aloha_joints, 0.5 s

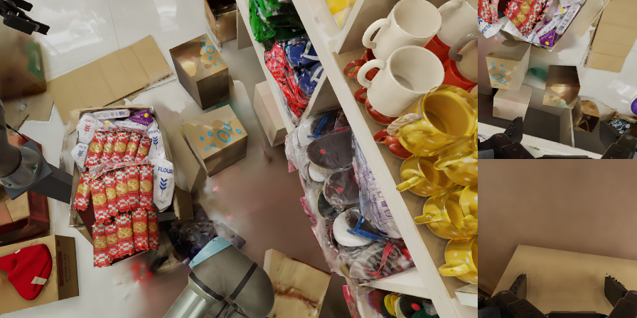R joints 104 -2 113 -216 -127 53, 423 -395 -362, 34 -53 -78, 71 68 -15, 88. L joints 71 -126 111 -104 -82 -16, 378 528 427, 50 -1 -87, 0 100 -1, 88. Camera 412 -260 1087, 19 25 -95, 78 -62 0
[1.247, -2.207, 1.943, -1.819, -1.433, -0.274, 1.00, 1.822, -0.042, 1.981, -3.763, -2.219, 0.933, 1.00]

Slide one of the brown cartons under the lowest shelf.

[1.247, -2.207, 1.943, -1.819, -1.433, -0.274, 1.00, 1.716, 0.023, 1.997, -3.986, -2.155, 0.670, 1.00]
